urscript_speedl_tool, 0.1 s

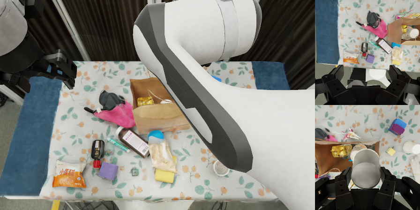R 66 506 321, 0 100 0, 100 0 9, 54. L -234 396 218, 1 100 0, 100 0 8, 85. Camera 860, -1 92 40, 100 2 0

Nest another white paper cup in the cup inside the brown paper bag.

speedl(in_tool([-0.009, -0.112, 0.074, 0.00, 0.00, 0.00]), a=5) # right
rq_move(94) # right
speedl(in_tool([0.000, 0.000, 0.000, 0.00, 0.00, 0.00]), a=5) # left
rq_move(1) # left
